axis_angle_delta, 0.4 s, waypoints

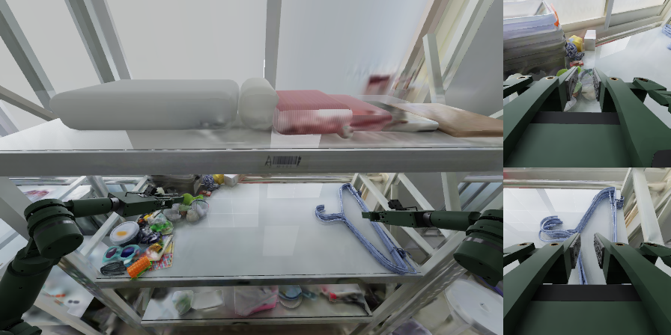R 547 -450 113, 69 5 -72, 7 -100 -1, 22. L 600 290 151, 72 -41 -57, -49 -87 0, 26. Base. Camera 107 0 622, 83 0 -55, 0 -100 0

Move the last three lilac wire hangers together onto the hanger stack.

right position: -6.0 5.5 3.0; rotation: 0.04 -0.73 0.69 7.2; gripper: 2.4
left position: 0.1 0.0 0.1; rotation: -0.28 -0.05 0.96 0.2; gripper: 2.6
base: 0.0 0.0 0.0
